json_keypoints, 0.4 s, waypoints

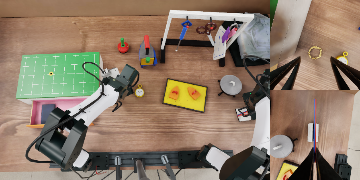R 189 -446 146, 0 -44 -90, -99 -13 6, 5. L 304 112 67, 33 12 -94, 35 -93 0, 75. Camera 25 35 903, 32 0 -95, -2 -100 0
{"right": {"points": [188.9, -393.2, 253.9, 201.2, -444.0, 145.2, 176.7, -447.3, 146.8]}, "left": {"points": [264.6, 97.2, 179.0, 320.9, 67.8, 66.7, 287.2, 156.5, 66.7]}}

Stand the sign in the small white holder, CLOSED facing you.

{"right": {"points": [192.1, -395.2, 248.5, 201.2, -445.3, 139.3, 181.4, -447.9, 140.7]}, "left": {"points": [264.6, 97.3, 179.0, 321.0, 67.7, 66.7, 287.1, 156.9, 66.7]}}
